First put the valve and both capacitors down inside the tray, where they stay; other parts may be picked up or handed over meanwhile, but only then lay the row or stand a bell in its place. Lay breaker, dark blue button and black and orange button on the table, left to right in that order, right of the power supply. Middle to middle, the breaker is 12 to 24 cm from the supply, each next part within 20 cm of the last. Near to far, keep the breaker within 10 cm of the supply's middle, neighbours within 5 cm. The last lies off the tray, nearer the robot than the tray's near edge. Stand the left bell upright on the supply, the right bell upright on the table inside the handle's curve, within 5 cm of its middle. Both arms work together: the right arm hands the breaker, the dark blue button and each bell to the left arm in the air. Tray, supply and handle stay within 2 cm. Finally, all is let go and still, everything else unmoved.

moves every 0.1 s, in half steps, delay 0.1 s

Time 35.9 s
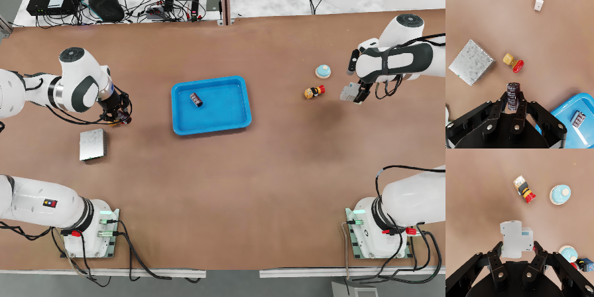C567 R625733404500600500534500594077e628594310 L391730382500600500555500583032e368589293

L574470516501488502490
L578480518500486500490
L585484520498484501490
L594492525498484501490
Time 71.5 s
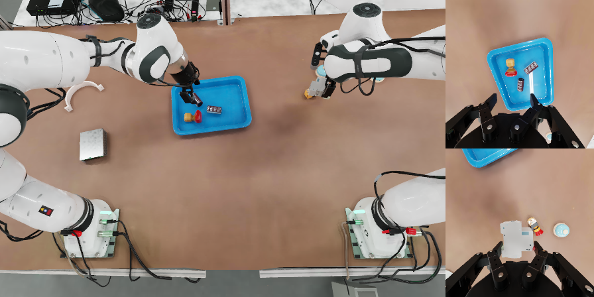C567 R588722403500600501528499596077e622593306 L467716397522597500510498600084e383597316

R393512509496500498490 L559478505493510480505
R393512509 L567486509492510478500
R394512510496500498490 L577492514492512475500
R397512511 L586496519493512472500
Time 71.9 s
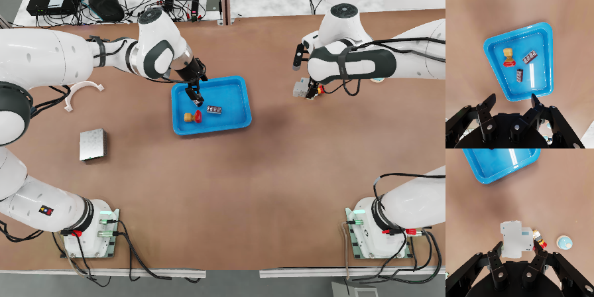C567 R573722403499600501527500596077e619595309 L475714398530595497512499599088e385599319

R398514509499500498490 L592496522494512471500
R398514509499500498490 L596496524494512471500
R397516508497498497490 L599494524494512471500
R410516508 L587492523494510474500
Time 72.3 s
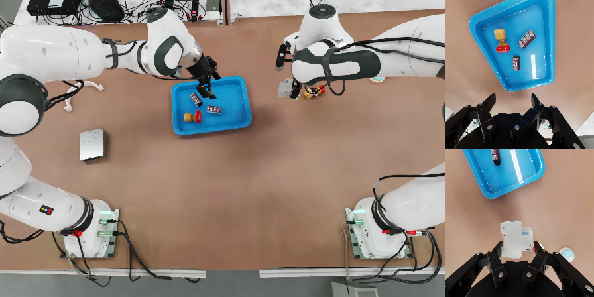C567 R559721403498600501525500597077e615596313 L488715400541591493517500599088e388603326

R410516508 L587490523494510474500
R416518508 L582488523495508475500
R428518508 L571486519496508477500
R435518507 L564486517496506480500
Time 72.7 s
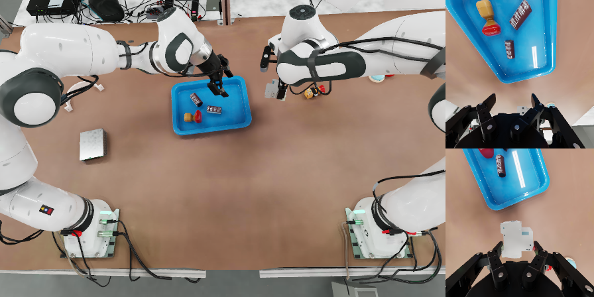C567 R546722403499600500524500597077e611599318 L500716403549587490520501598088e391609333

R444518505500500497490 L554484515497506481500
R450516505 L549482511497506484500
R459514503 L540480508498506486500
R464514504 L536480506500506487500
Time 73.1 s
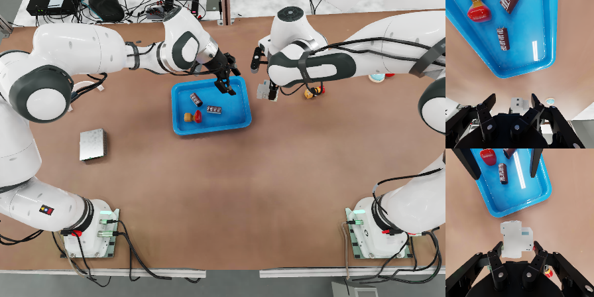C567 R539723403499600500523500597077e608601320 L506716406553584488521501598088e393614337

R469514503 L531480503498506488500
R470516504 L530480501498506488500
R469516503 L531480500498506488500
R474516503 L527480498499506490500
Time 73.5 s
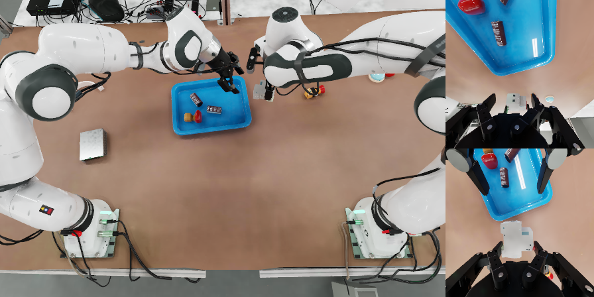C567 R536723403499600500523500597077e607602321 L509716407555583487521501598088e394616339

R476516502 L526482497499506490500
R478516502 L523480496499506490500
R481514503 L520480496498506491500
R484514503 L517480496499506493500
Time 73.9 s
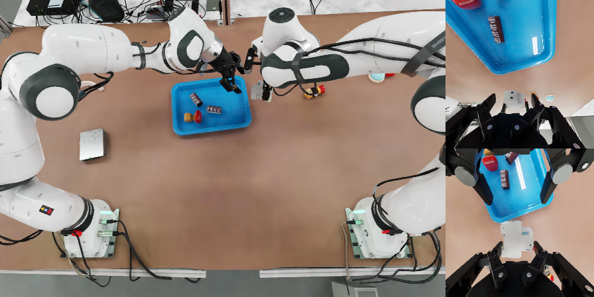C567 R534723403499600500523500597077e606602322 L511717407556582487522501598088e395617340

R486514502 L513480494499506493500
R487514503 L512480493499506493500
R488514502 L509480492499506493500
R488514502 L509480492499504493500
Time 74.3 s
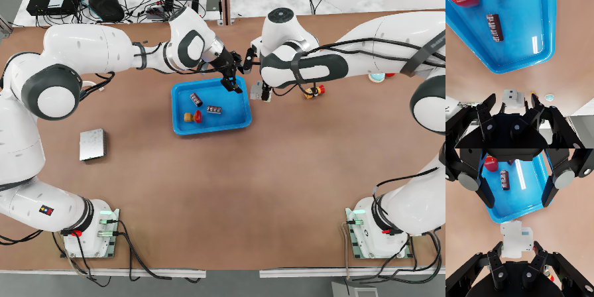C567 R533723403499600500523500597077e605602322 L512717408556582487522500598088e395618340

R488514502 L509480492499504493500
R488514502 L509480492499504493500
R488512502 L509480492499504493500
R488512502 L509480492499504493500
R491508502 L506482495501504494500
R494506502 L502484496
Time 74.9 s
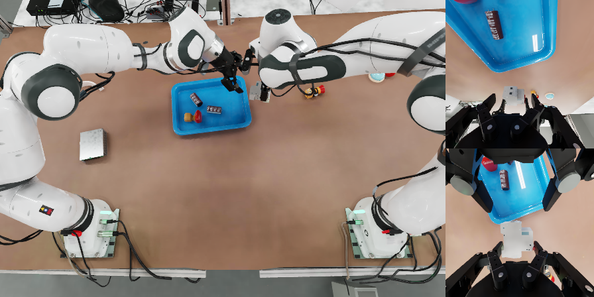C567 R532724403500600500524500597077e605603323 L513716407558580486523500597088e395618340

R497502503 L499488498
L496492498
L495492497
L495494497
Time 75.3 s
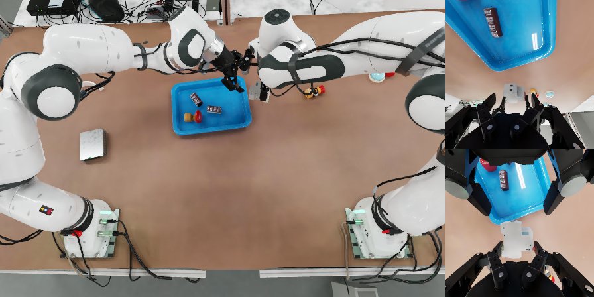C567 R532725403500600500524500597077e604604324 L514715407559580486523500597088e395618340

L495494497
L495494497
L495494497
L495494497
L495494497
L495494497
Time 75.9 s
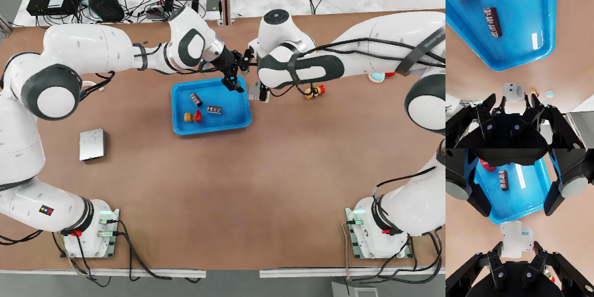C567 R532725403500600500524500597077e604604324 L514715407559580486523500597088e395618340

L495494497
L497498497
L501500494
L510512494
L519520492
L528532490
L535542489
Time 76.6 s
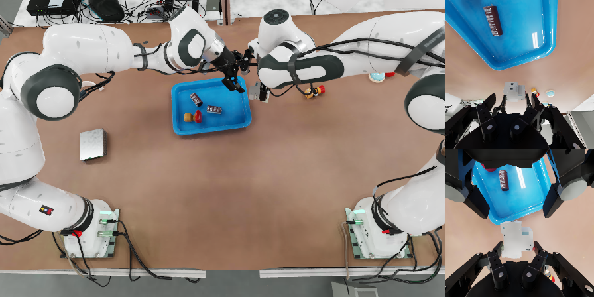C567 R532725403500600500524500597077e604604324 L515715406559580486524500597088e395618340

L536544493
L537542500
L536538509
L533534511
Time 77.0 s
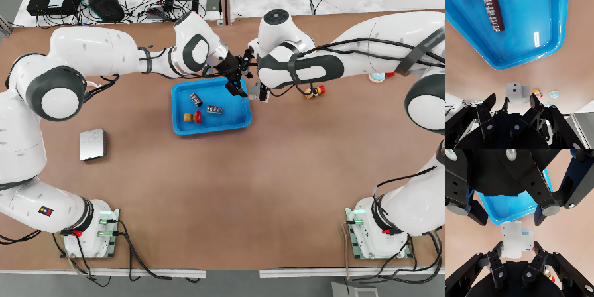C567 R532725403500600500524500597077e604604324 L518718403559579484525501597088e397620341

L529532512
L527532514
L527532514
L524530514
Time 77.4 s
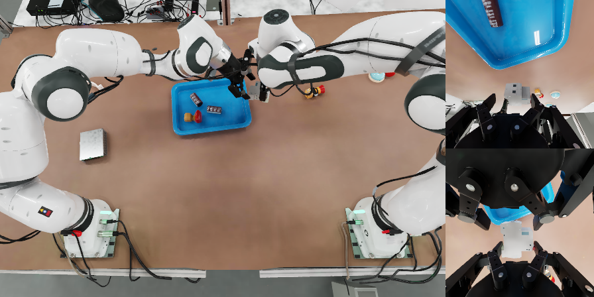C567 R532725403500600500524500597077e604604324 L520720402559579483526501597088e398622342

L524528514
L522528513
L517524514503496503500
L516522516503496503500
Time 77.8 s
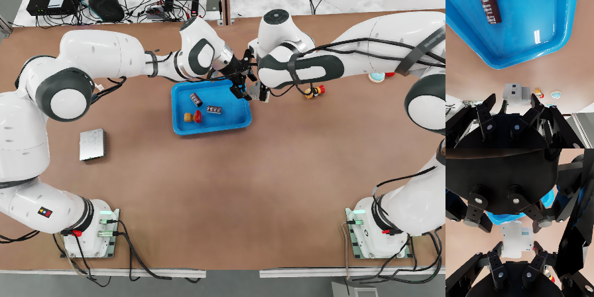C567 R532725403500600500524500597077e604604324 L522721402559579483526501597088e399623342

L513520515503496503500
L512520514503496503500
L512520514504496505500
L512522511504496505500
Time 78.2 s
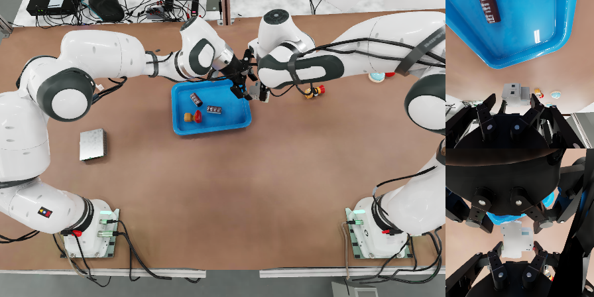C567 R532725403500600500524500597077e604604324 L522722403559579483526501597088e400623342

L512522511504496505500
L512520511503496503500
L510520512503496503500
L512520514503496503500
L512520514503496503500
L510520512503496503500
L510520512503496503500
L510520512503496503500
L510520512503496503500
L510520512503496503500
L510520512503496503500
L508516509
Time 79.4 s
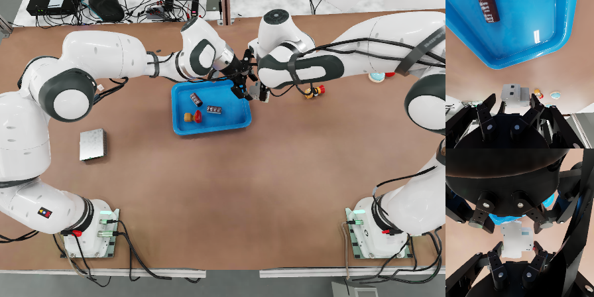C567 R532725403500600500524500597077e604604324 L523723403559579484525501597088e400624342

L505508506
L502502506
L499500506
L498500504
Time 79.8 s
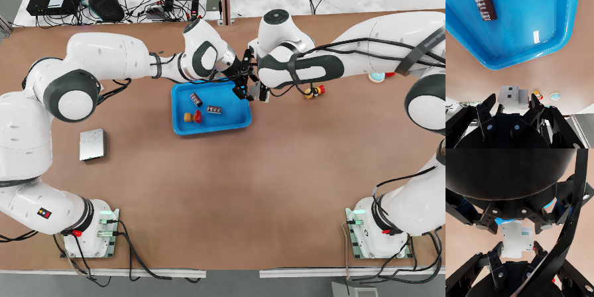C567 R532725403500600500524500597077e604604324 L524724404559579485524501597088e401625343

hold
hold
hold
hold
hold
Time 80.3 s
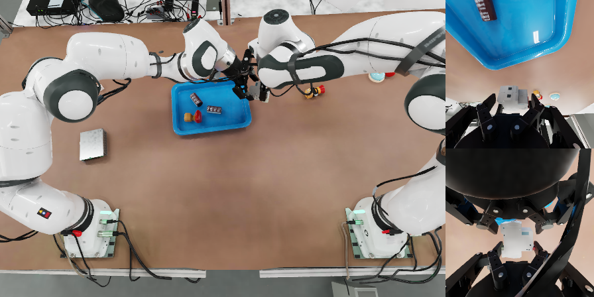C567 R532725403500600500524500597077e604604324 L524724404559579485524500597088e401625343

hold
hold
L500498500501500502460
L500498500500500500460
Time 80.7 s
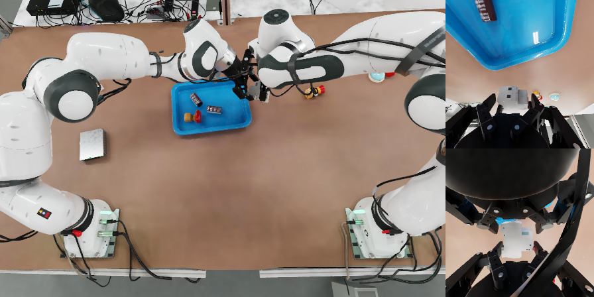C567 R532725403500600500524500597077e604604324 L524724404559580485524500597087e401625343

L500498500500500500460
L500498500500500500460
L499498498500500500460
L499498498500500500460
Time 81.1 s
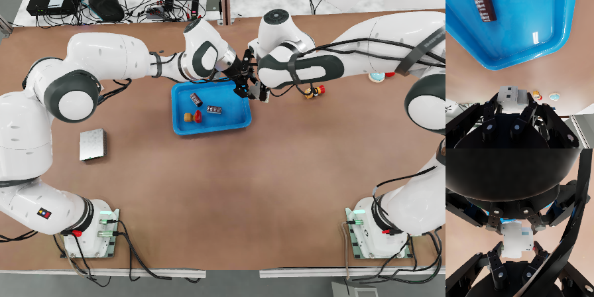C567 R532725403500600500524500597077e604604324 L524724404558580486524500597068e402626343

L499498498500500500460
hold
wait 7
R500500500500500500514
R500500500500500500511
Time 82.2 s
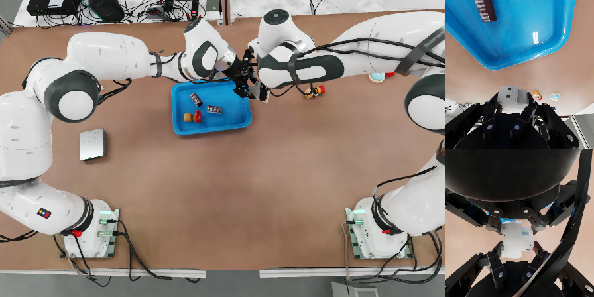C567 R532725403500600500524500597077e604604324 L524724404558580486524500597068e402626343

R500500500500500500511
R500500500500500500507
hold
hold
